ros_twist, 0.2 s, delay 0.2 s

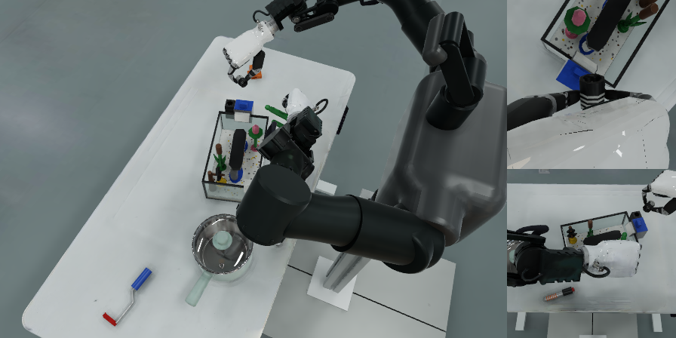R 494 -152 224, -8 37 -93, 63 74 24, 24, tips -30 101 192, -31 160 204, -32 117 142, -51 122 141, -69 129 139. L 303 -53 240, 37 -18 -91, -21 -97 11, 14, tips 12 105 198, 12 153 207, 20 115 147, 38 118 146, 56 125 146. Camera 148 525 1002, 21 -46 -86, -91 -41 0

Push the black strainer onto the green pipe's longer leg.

right_twist: {linear: {x: -0.161, y: 0.150, z: 0.119}, angular: {x: 0.62, y: -0.82, z: 0.59}}
right_gripper: {position: 0.000}
right_thumb: {thumb_x: 0.000, thumb_y: 0.000, thumb_z: 0.000}
right_index: {index_x: 0.000, index_y: 0.000, index_z: 0.000}
right_middle: {middle_x: 0.000, middle_y: 0.000, middle_z: 0.000}
right_ring: {ring_x: 0.000, ring_y: 0.000, ring_z: 0.000}
right_little: {little_x: 0.000, little_y: 0.000, little_z: 0.000}
left_twist: {linear: {x: 0.000, y: 0.000, z: 0.000}, angular: {x: 0.00, y: 0.00, z: 0.00}}
left_gripper: {position: 0.000}
left_thumb: {thumb_x: 0.000, thumb_y: 0.000, thumb_z: 0.000}
left_index: {index_x: 0.000, index_y: 0.000, index_z: 0.000}
left_middle: {middle_x: 0.000, middle_y: 0.000, middle_z: 0.000}
left_ring: {ring_x: 0.000, ring_y: 0.000, ring_z: 0.000}
left_little: {little_x: 0.000, little_y: 0.000, little_z: 0.000}
